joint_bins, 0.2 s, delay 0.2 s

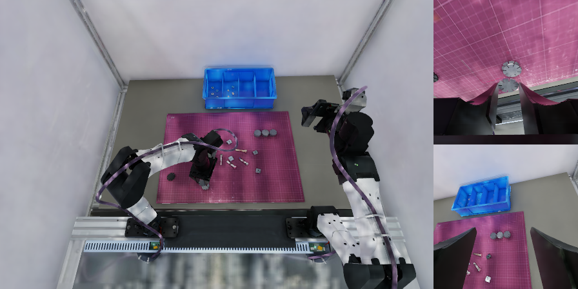R joints 0 45 51 -16 -3 16, 311 -282 323, 98 7 -17, 2 -96 -28, 84. L joints -44 94 58 -52 0 -26, 178 114 49, 3 -6 -100, -31 -95 4, 30. Camera -156 14 957, 48 4 -88, 1 -100 -4

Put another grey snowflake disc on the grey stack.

128 128 128 128 128 128 255 128 128 127 129 127 126 74
